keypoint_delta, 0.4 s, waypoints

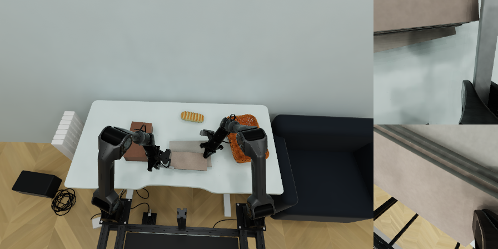R 116 1062 452, -42 82 -39, 84 52 18, 0. L -140 1072 396, 19 95 -23, -19 -20 -96, 14. Camera 1138, 1 85 52, 100 -1 0

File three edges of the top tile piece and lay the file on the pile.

R500502502500504505500503505 L502498501502501506500498493
